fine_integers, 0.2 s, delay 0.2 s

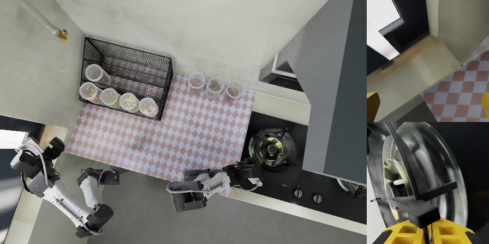R 87 -553 42, 29 -73 -62, -28 56 -78, 2. L 157 441 203, 50 49 -71, 64 -76 -7, 94. Camera 149 -195 1113, 13 2 -99, -1 -100 -2
8683,-55328,4174,-5870,26494,-12920,250,15720,44054,20326,-24919,-8705,-9816,9400

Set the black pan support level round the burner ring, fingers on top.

8375,-53494,1366,-5933,27089,-11515,5770,15726,44052,20329,-24929,-8692,-9812,9400
